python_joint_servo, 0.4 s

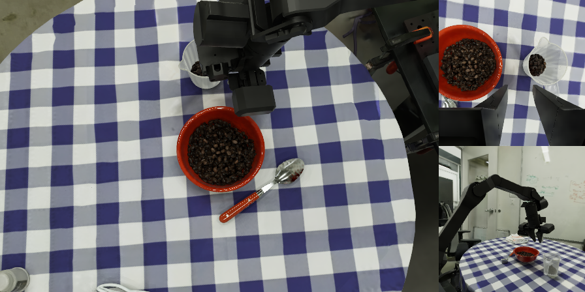R joints -13 122 112 -63 3 -5, 464 -120 159, 27 -13 -95, -16 -98 8, 30. Camera 580 165 903, -7 -22 -97, -95 32 0
arm.servo_j([-0.232, 2.122, 1.947, -1.098, 0.059, -0.096])
arm.gripper.move(0.030)

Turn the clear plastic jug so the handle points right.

arm.servo_j([-0.257, 2.382, 2.282, -1.271, 0.092, -0.093])
arm.gripper.move(0.029)
